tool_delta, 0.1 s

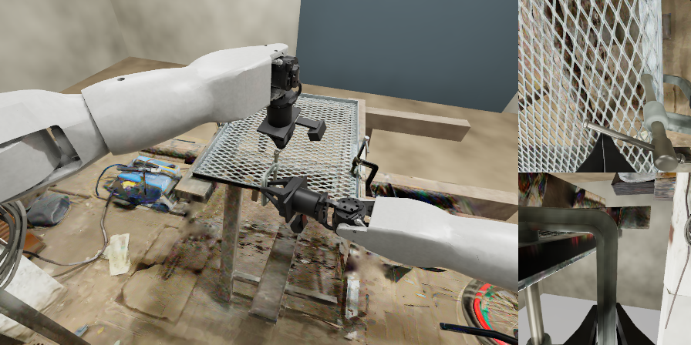R 15 473 433, -81 18 56, -57 0 -82, 14. L 53 404 518, 8 98 16, -46 18 -87, 0. Base. Camera 1333, 0 69 72, 100 0 0

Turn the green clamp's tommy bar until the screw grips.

R500500500500500500486 L503500501500500500500 B500500500
